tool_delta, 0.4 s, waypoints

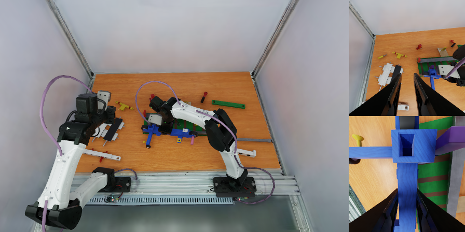R -51 875 440, -16 99 1, 19 2 98, 30. L -278 660 436, 10 64 76, 99 0 -13, 25. Camera 944, 0 85 52, 100 0 0

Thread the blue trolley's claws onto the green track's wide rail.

R476542452498505492488 L500500500500500500499
